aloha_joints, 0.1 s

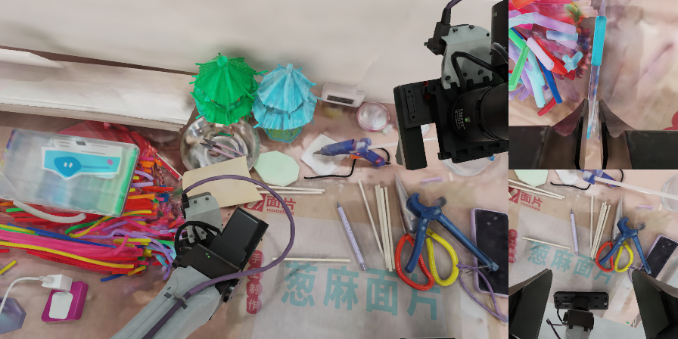R joints -10 87 110 -86 -6 -10, 283 -271 304, 46 2 -89, 1 -100 -2, 87. L joints -43 93 49 -32 -28 -45, 248 79 21, 47 21 -86, 14 -98 -16, 11. Camera 86 17 798, 40 -8 -91, -20 -98 0
[-0.748, 1.630, 0.851, -0.552, -0.490, -0.785, 0.12, -0.181, 1.515, 1.916, -1.508, -0.102, -0.170, 1.00]

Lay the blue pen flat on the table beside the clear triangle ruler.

[-0.783, 1.683, 0.944, -0.655, -0.451, -0.837, 0.00, -0.181, 1.515, 1.916, -1.508, -0.102, -0.170, 1.00]
